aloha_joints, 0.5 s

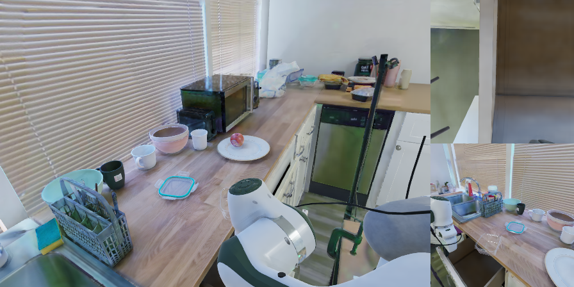R joints -52 -63 86 -160 70 106 19, 272 117 188, -18 0 -98, -1 -100 0, 0. Camera 193 469 813, 44 -77 -46, -88 -47 -5
[-0.914, -1.107, 1.504, -2.794, 1.223, 1.844, 0.325, 0.00]

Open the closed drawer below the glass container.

[-0.797, -1.130, 1.312, -2.822, 1.045, 1.710, 0.402, 0.00]
